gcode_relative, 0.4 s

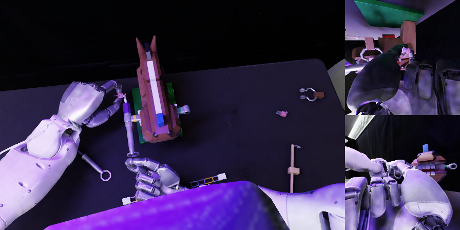R 372 79 154, 45 46 76, 2 -86 51, 0, tips -41 -88 187, -40 -96 192, -27 -77 97, -7 -80 92, 12 -87 82. L 565 104 119, 43 -63 -65, 80 -7 60, 8, tips -43 83 185, -42 105 191, -27 81 96, -7 82 90, 12 88 79. Camera 173 13 798, 42 -6 -91, -13 -99 0

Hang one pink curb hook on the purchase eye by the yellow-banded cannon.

T2 G91 G1 X0.4 Y-7.4 Z-4.7 A-7.2 B-2.1 C2.0 S0.0
